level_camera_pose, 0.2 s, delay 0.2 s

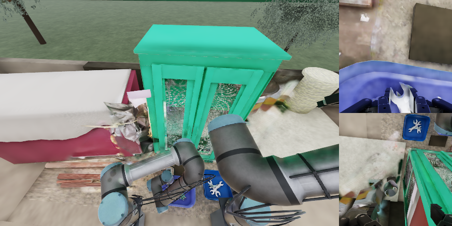R 592 331 351, 1 87 49, -100 2 -1, 88. L 18 1296 348, 13 99 11, 99 -13 3, 35. Camera 1327, 0 73 68, 100 0 0
R648583338501587549400502499088 L505824337513599511599487503035

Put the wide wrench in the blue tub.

L506805336513599511599487503000
